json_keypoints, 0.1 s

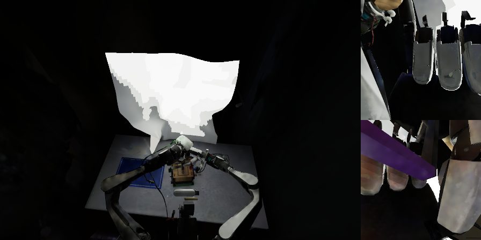R 426 -13 211, -52 78 34, -83 -56 1, 23, tips 43 96 69, 47 47 75, 26 76 6, 41 75 -7, 54 72 -21. L 429 -17 310, -25 -44 -86, 86 -51 1, 38, tips 42 -103 71, 44 -39 71, 25 -71 7, 30 -78 -18, 50 -69 -22. Camera -42 23 1209, 64 -3 -77, -3 -100 1
{"right": {"points": [488.6, -106.7, 169.6, 443.8, -1.0, 210.6, 408.2, -25.0, 211.1], "thumb": [43.5, 96.4, 68.7], "index": [46.5, 46.6, 74.8], "middle": [26.0, 75.7, 6.5], "ring": [40.7, 74.6, -7.5], "little": [54.3, 72.2, -21.3]}, "left": {"points": [459.0, 35.2, 414.0, 453.5, -32.1, 310.7, 403.7, -2.4, 310.2], "thumb": [42.1, -103.0, 70.8], "index": [44.4, -38.9, 71.4], "middle": [25.4, -71.1, 6.7], "ring": [29.9, -77.7, -17.6], "little": [50.4, -68.9, -21.7]}}

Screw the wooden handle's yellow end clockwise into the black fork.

{"right": {"points": [488.6, -106.7, 169.6, 434.4, -7.4, 210.8, 417.8, -18.5, 211.0], "thumb": [43.5, 96.7, 68.7], "index": [46.5, 46.8, 74.7]}, "left": {"points": [458.3, 35.2, 413.0, 455.3, -33.4, 309.6, 400.3, -0.5, 309.2], "ring": [30.0, -77.8, -17.6]}}
